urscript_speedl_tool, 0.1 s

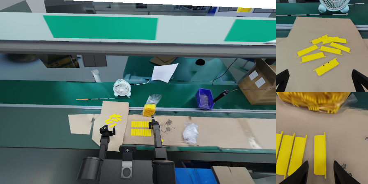R 168 1236 641, -7 81 58, 99 -1 13, 39. L -275 1172 572, 1 36 93, 100 -1 -1, 99. Camera 1264, 1 75 67, 100 -1 0

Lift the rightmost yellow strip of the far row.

speedl(in_tool([-0.017, -0.005, 0.015, 0.09, 0.00, -0.03]), a=5) # right
rq_move(157) # right
speedl(in_tool([0.000, 0.000, 0.000, 0.00, 0.00, 0.00]), a=5) # left
rq_move(2) # left
